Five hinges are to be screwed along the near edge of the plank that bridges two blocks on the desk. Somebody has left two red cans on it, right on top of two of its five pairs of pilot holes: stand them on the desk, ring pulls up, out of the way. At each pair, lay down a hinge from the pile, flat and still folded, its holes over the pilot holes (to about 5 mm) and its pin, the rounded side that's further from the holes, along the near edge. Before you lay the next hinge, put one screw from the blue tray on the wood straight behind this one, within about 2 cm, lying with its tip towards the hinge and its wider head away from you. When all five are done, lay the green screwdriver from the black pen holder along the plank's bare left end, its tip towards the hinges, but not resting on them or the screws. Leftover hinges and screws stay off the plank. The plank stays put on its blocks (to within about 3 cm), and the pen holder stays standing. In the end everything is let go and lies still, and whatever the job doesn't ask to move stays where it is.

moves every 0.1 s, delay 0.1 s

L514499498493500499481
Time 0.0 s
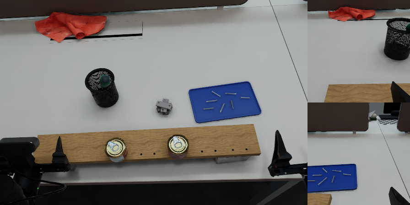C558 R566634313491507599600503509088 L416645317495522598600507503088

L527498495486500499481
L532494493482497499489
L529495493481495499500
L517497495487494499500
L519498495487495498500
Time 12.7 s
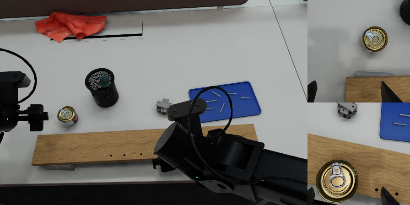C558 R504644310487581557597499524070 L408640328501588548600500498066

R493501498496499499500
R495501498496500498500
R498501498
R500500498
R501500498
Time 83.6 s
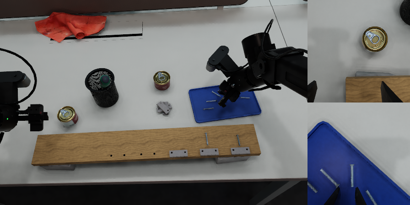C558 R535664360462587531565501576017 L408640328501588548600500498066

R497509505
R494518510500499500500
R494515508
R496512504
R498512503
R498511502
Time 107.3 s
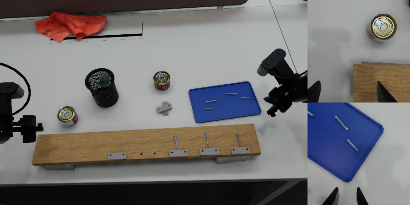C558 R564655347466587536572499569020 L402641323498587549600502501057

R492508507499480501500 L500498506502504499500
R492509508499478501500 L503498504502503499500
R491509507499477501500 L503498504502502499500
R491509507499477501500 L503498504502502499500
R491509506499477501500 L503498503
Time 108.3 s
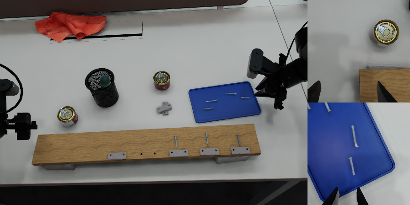C558 R560662356454588513527499596020 L402640324500586551600501497057

R494503498498491502500
R493503500498490502500
R492504501498488502500
R492504500498488502500
R494501498498493502500
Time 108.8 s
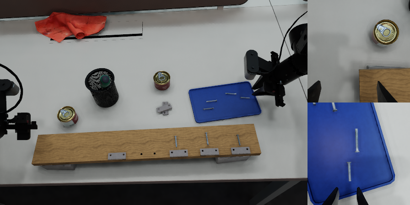C558 R559664358453588506512499599020 L402640324500586551600501497057

R495500496498497503500
R496499496498499503500
R496499496498499502500
R497499496
R497499496
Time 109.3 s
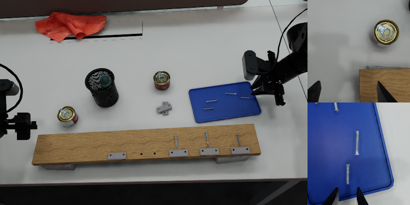C558 R558664358452588505509499600020 L402640324500586551600501497057

R497499497
R498500498
hold
hold
hold
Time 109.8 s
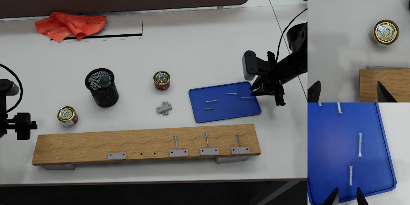C558 R558664358451587504509500600020 L402640324500586551600501497057

R494509502500501501500
R489518503500502501500
R490516504
R496513504
R500513503
R501512502
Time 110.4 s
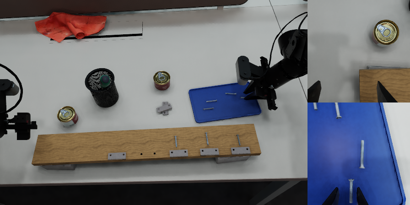C558 R554671358450587503509501600020 L402640324500586551600501497057

R502506502500502499495
R502501502501501499495
R502501501500501499493
R501501500500501499494
R501501499500501499495
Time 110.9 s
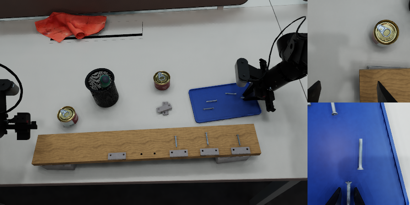C558 R554672358450587504510501600012 L402640324500586551600501497057

R502501499500501499495
R502501499499500499495
R502501500499500499495
R502501500
hold
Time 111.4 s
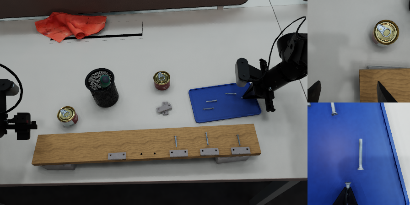C558 R554672358450587504510501599003 L402640324500586551600501497057

hold
R502501500500500499506
R501489500
R501476500
R499478500
R497486499
R497494499
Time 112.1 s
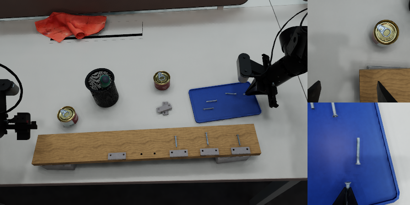C558 R555667358452588504510501599003 L402640324500586551600501497057

R497495500
R497495500
R497495500
R497495501
R497496500
R497498500
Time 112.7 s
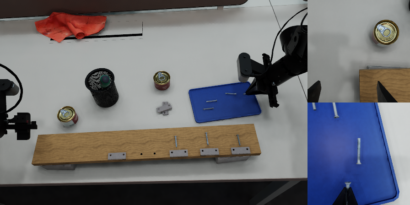C558 R555667358452588504510501599003 L402640324500586551600501497057

R498498501
hold
hold
hold
R496487499501505500500
R493475498501510500500
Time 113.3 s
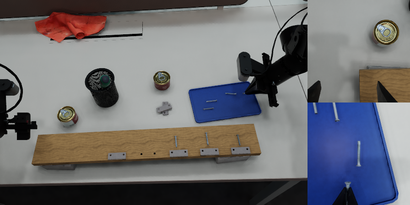C558 R554665358451587505512501599003 L402640324500586551600501497057

R479469493501516501500
R469473489500519501500
R464485487500519500500
R466493490500518499500
R471498492500518498500
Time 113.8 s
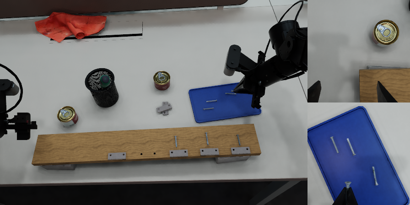C558 R540654351452586516534502594003 L402640324500586551600501497057

R471499492500517499500
R470499492501518499500
R470499492501518499500
R470498493502518499500
R470498493502518499500
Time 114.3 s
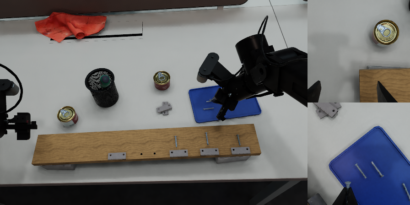C558 R524653343458587525555502584003 L402640324500586551600501497057

R470498493502518499500
R470498493501518499500
R470498493501519500500
R471498493502519500500
R471498493502519500500
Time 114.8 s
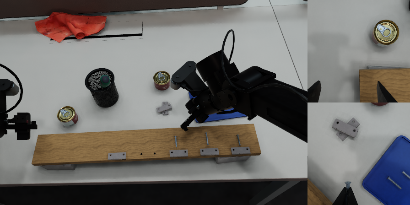C558 R507653336466588533573502569003 L402640324500586551600501497057

R470498493502519499500
R470498494502518499500
R471499493502518499500
R471499492502519499500
R471499492502519499500
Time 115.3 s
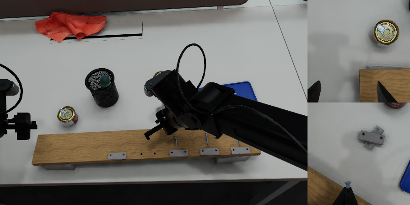C558 R491652329475588541586502550003 L402640324500586551600501497057

R471499492502519499500
R472499492502519499500
R472499492502518499500
R472499492502518499500
R472500492502519498500
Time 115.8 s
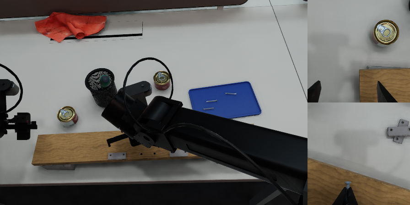C558 R474651323484588545596502529003 L402640324500586551600501497057

R473501491503518498500
R474506491503518498500
R477508493503517498500
R485508497503514498500
R497512502503508498500
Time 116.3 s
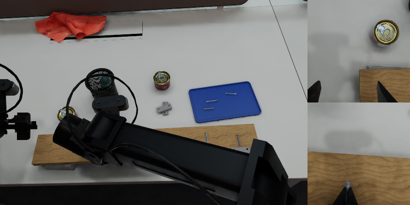C558 R460654316496589546600501507003 L402640324500586551600501497057

R503515506504505498500
R503513508505503498500
R501506509505502499500
R502503507504501499500
R502501507504501499500
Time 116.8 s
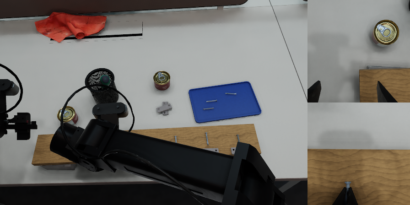C558 R460657316497588547600501504003 L402640324500586551600501497057

R502501506503501499500
R502501506503501499518
R502501506503501498518
R502501505503501498512
R502500504
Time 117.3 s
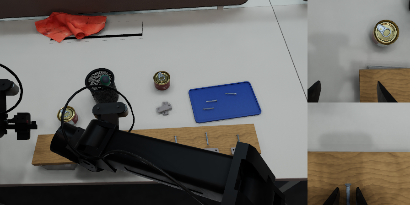C558 R460658317498587548600501504019 L402640324500586551600501497057

R502500502
hold
hold
R501488500
R501475500
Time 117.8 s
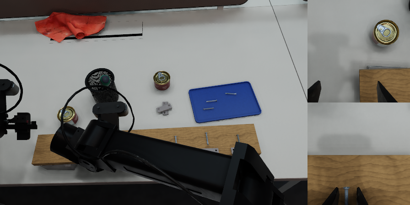C558 R461657317499587549600499503019 L402640324500586551600501497057

R500479500
R501490500
hold
hold
hold
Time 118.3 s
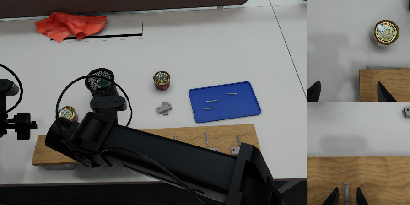C558 R461652317500587549600499503019 L402640324500586551600501497057

R499499499
R499499499
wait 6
R506495506499498501539
R513492513499496501539
R520494522499494501525
R524498528499494500506
R516501519499495500500
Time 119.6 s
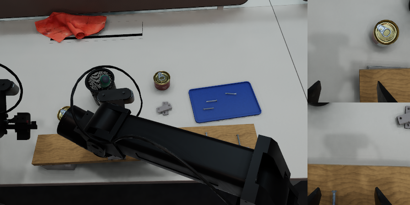C558 R468651324497588548600499507057 L402640324500586551600501497057

R515503518499494500500
R517505520498492501500
R520505523498493500500
R523505527499493500500
R522506525499492500500
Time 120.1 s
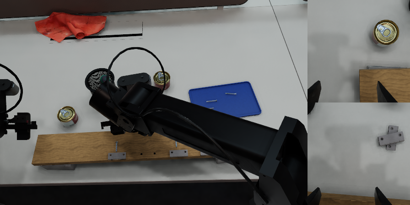C558 R478653334495589545599498515057 L402640324500586551600501497057

R520506524498492501500
R520508524499492501500
R517509521499492501500
R514508519499493501500
R511505515499494501500
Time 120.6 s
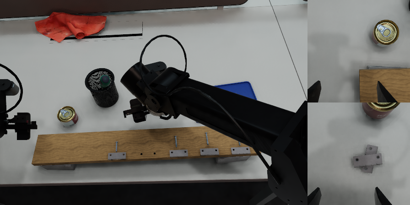C558 R488658344490590541597499525057 L402640324500586551600501497057

R507507510499495501500
R504509507499496500500
R502509506499497501500
R502509505499497501500
R503510504
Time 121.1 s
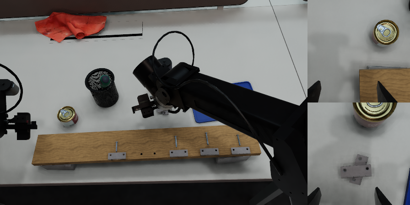C558 R491661348488591540596500529057 L402640324500586551600501497057

R502509504499497500500
R501510504
R501509504
R500507503
R499504501
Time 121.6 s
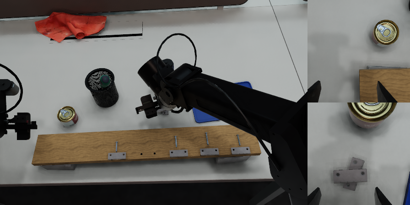C558 R493663349488591539595499531057 L402640324500586551600501497057

R499503501
R499503500
R499503500
R499502501
R499502501
hold
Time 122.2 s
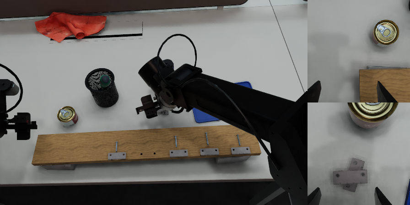C558 R493664349487591539595500532057 L402640324500586551600501497057

hold
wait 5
R500509503500499500500
R499518507500498500500
R499516505
R500514501
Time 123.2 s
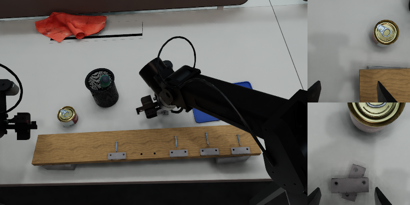C558 R492669351487591538594500533057 L402640324500586551600501497057

R499513500
R500511500
R501507499500500500495
R500501499500500500495
R500500499500500500493
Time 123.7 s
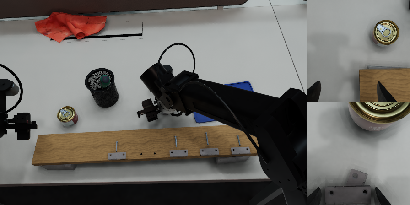C558 R492672351486591539594500533054 L402640324500586551600501497057

R501500499500500500493
R501500499500500500493
R500499499500500500493
R500499500500500500493
R500499500500500500494
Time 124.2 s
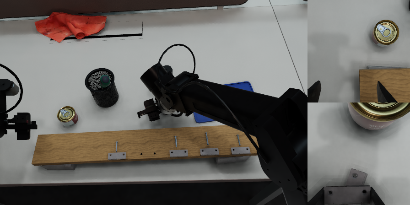C558 R492672351486591539594500533046 L402640324500586551600501497057

R500499500500500500495
R500499500500500500495
R500486499500500500506
R500474499
R500478500
R500490500
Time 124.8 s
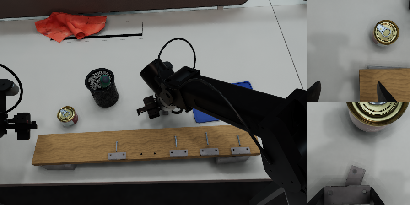C558 R492665352485591539594501533046 L402640324500586551600501497057

R501501498
R500502498
hold
hold
R500489498500502500500
R500478496500504500500
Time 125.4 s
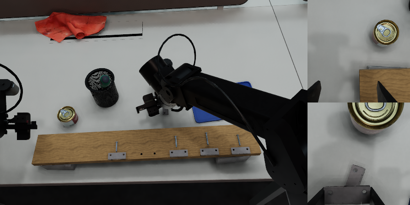C558 R492665351486591538594500534046 L402640324500586551600501497057

R497468487500506500500
R496464480501508500500
R494474470500509500500
R494484466500509499500
R495492467500508499500
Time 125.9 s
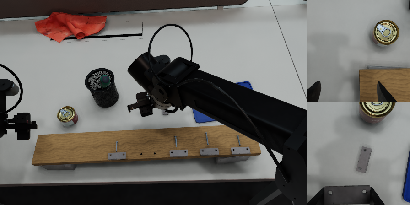C558 R488652340489591540597501525046 L402640324500586551600501497057

R495497466500508499500
R494499466501509500500
R493501465501509500500
R493501466501509500500
R495500469501509500500
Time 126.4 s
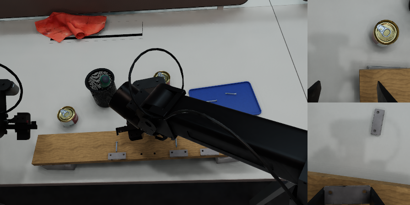C558 R484652323493591540599500515046 L402640324500586551600501497057

R497500474501508500500
R498500480501507499500
R500500485501506499500
R500499488501505499500
R500499490502504499500
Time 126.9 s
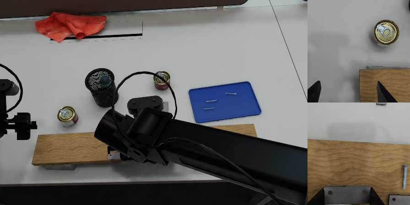C558 R482652312496592540600501508046 L402640324500586551600501497057

R501499493502503499500
R502499494502503499500
R502499495501503499500
R502499494501503499500
R501499494502502499500
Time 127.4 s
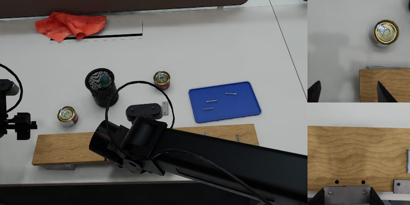C558 R481652308498592540600501505046 L402640324500586551600501497057

R501499497
R503499500
R504499502
R503499502
R503499503
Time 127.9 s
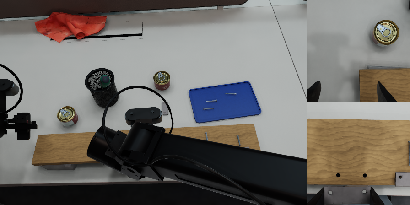C558 R481653307498592540600501504046 L402640324500586551600501497057

R503499503
R502499502
hold
hold
hold
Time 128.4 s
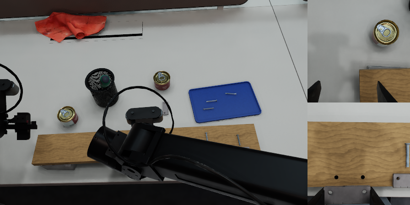C558 R481652308499591542600500504046 L402640324500586551600501497057

hold
R500507502
R499514505
R499516505
R498516503
R498511500
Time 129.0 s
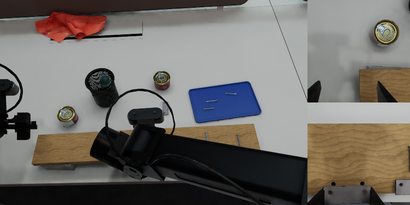C558 R482656309499591542600500502046 L402640324500586551600501497057

R498506500
R498504500499500500514
R499504500499500500513
R499503500499500499509
R499503500
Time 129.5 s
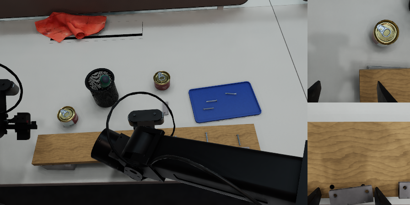C558 R481657309499591542600500502057 L402640324500586551600501497057

R499503500
hold
R500488499
R500476499
R500480499
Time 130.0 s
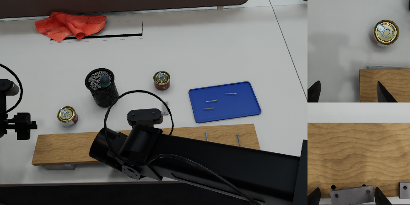C558 R481654309500591542600499502058 L402640324500586551600501497057

R502491498
R502498498
R500498498
R500498499
R500498499
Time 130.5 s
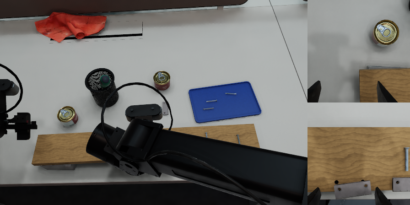C558 R481652309500591541600499502058 L402640324500586551600501497057

R500498499
hold
hold
hold
hold
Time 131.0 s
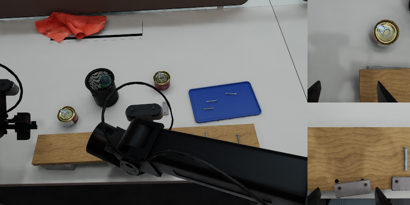C558 R481652309500591541600499502058 L402640324500586551600501497057

R502508497500493500500
R504515495500486500500
R501517497501488501500
R497515502501494502500
R496508503501498501495
R498503503501500501495
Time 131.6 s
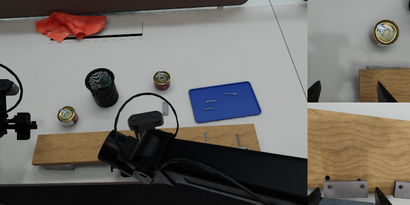C558 R483658307494591541599500515057 L402640324500586551600501497057

R499502502501500500493
R499502502501500500493
R499502502500500500493
R499502502500500500493
R500502501500500500493
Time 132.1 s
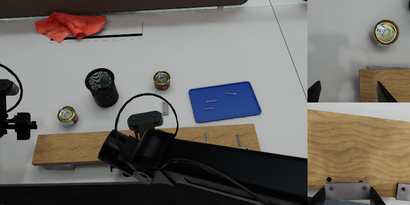C558 R482658307494591541599500515046 L402640324500586551600501497057

R500501501500500500494
R500501501500500500495
R500501501500500500495
R500489501500500500506
R500476500
R501479499
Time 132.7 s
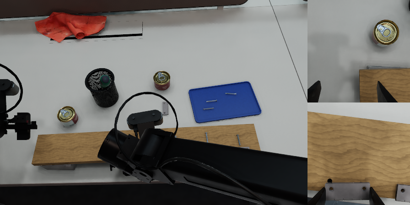C558 R482655308494591541599500514046 L402640324500586551600501497057

R502489498
R503496498
R501496498
R501496498
R501496498
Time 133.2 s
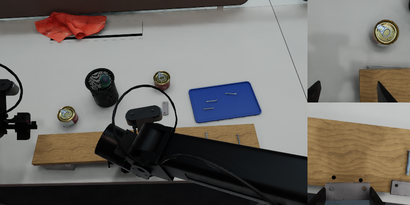C558 R482653308494591541599500515046 L402640324500586551600501497057

R500496499
R500497499
hold
hold
hold
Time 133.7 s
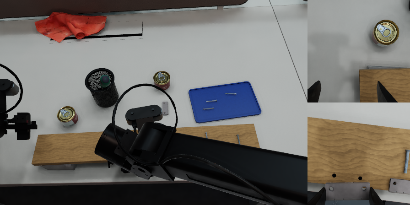C558 R482652308494591541599500515046 L402640324500586551600501497057

hold
R498507501500507500500
R496513503500513500500
R497517503500511500500
R500517503501506499500
R500509503
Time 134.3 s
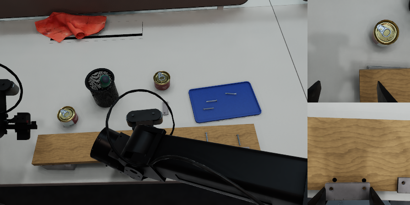C558 R481656308498591540600500505046 L402640324500586551600501497057

R500505503
R500503503501501500514
R500502503501501500513
R501502503501501499509
R501502502
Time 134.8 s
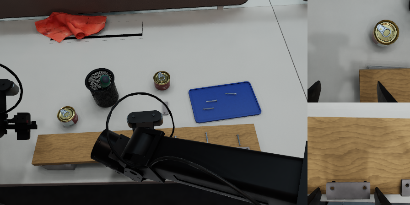C558 R481657308498591541600500504057 L402640324500586551600501497057

R501502502
hold
R501488501
R501475501
R501480500
